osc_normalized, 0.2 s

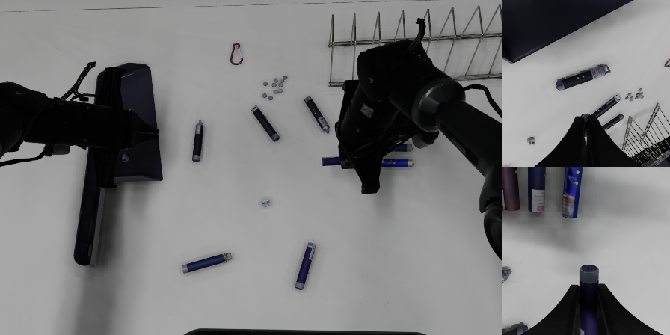R 376 -88 67, -1 14 -99, -99 -12 0, 12. L 402 206 99, 30 -52 -80, 91 -8 40, 2. Camera 0 -18 863, 41 8 -91, 3 -100 -8

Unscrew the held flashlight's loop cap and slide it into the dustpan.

[-0.032, -0.225, -0.042, -0.128, 0.028, -0.089, 1.00, 0.041, 0.102, -0.027, 0.297, -0.118, -0.357, 1.00]
